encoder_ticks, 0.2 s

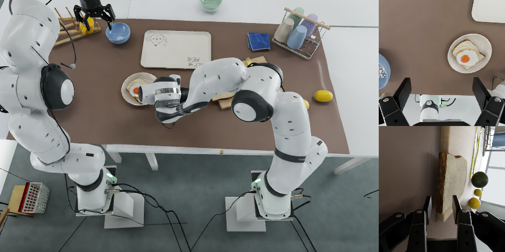R joints 41 33 21 -104 -51 82 60, 398 -94 43, 33 -81 -49, 20 -44 87, 34. L joints -6 1 -3 -92 -2 87 -8, 531 363 316, -13 -3 -99, 5 -100 2, 88. Camera -289 -27 1125, 43 1 -90, 3 -100 1
2514,2421,2283,869,1467,2977,2734,34,1979,2059,2018,1000,2024,3036,1959,88

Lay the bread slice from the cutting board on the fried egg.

2521,2440,2276,875,1448,2979,2749,34,1979,2059,2018,1000,2024,3036,1959,88
